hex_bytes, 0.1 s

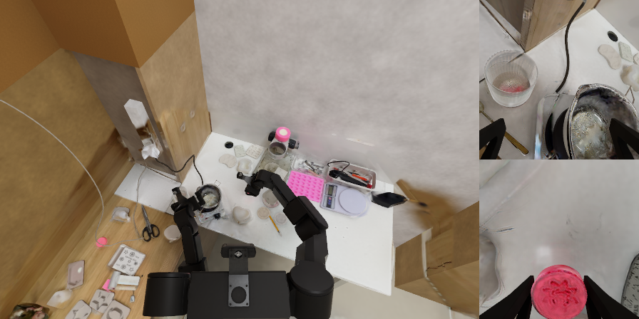R 61 1200 633, -32 94 13, 36 0 93, 46. L -225 1120 546, -1 61 79, 88 -37 30, 99. Camera 1268, 1 82 57, 100 -1 0

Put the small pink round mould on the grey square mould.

75681F7A5800800800B2680080080080080080002E
